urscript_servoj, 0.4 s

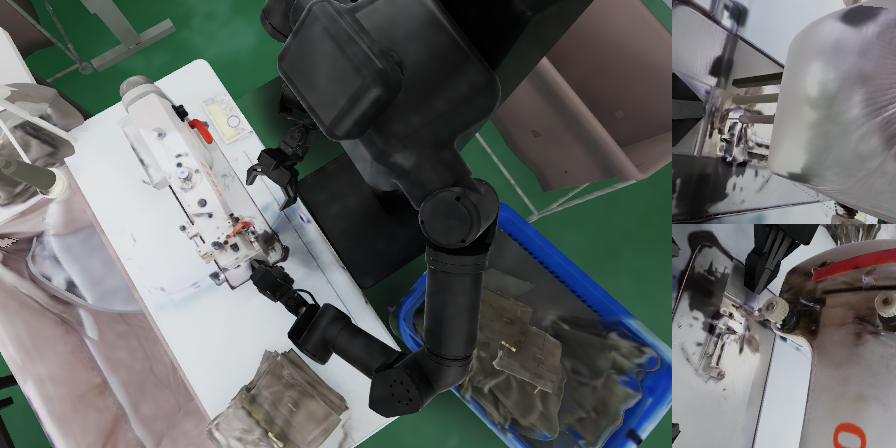R joints 45 -21 23 -135 -2 21 -13, 256 -84 79, 82 29 -50, 34 -94 0, 106. L joints 127 129 77 -95 45 -5 -9, 365 45 20, 24 -80 -55, -96 -29 -1, 0. Camera 219 222 1050, -10 -15 -98, -84 54 0
servoj([0.7801, -0.3684, 0.4064, -2.3521, -0.0327, 0.3725, -0.2202]) # right
rq_move(0) # right
servoj([2.2129, 2.2543, 1.3479, -1.6640, 0.7906, -0.0936, -0.1559]) # left
rq_move(255) # left

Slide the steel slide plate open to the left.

servoj([2.2236, 2.2186, 1.3328, -1.6402, 0.7805, -0.0952, -0.1681]) # left
